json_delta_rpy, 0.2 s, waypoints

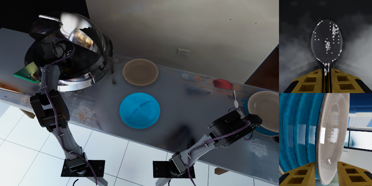R 240 -693 101, 44 -85 -28, 13 -24 96, 25. L 531 368 232, 76 3 -64, 11 -99 9, 8. Camera -166 -40 941, 56 -1 -83, 1 -100 2

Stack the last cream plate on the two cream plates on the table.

{"right": {"grip": 0.26}, "left": {"position": {"x": -5.3, "y": -5.6, "z": 32.0}, "rotation": {"roll": -9.4, "pitch": -4.3, "yaw": 6.4}, "grip": 0.00}}
